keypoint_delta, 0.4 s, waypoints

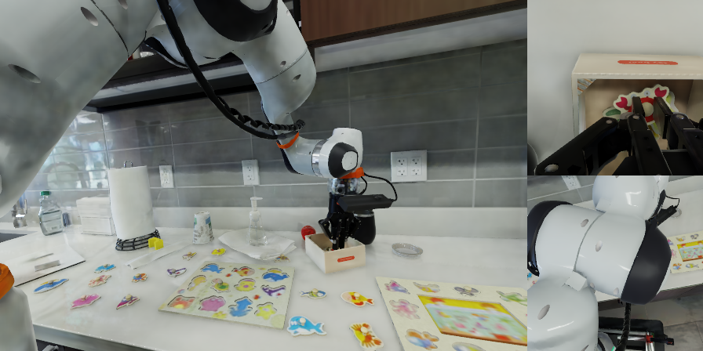R 205 297 617, -8 100 6, -96 -6 -26, 13. Camera 352, -1 11 99, 100 7 0

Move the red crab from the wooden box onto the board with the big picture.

R505456506485499495509500502
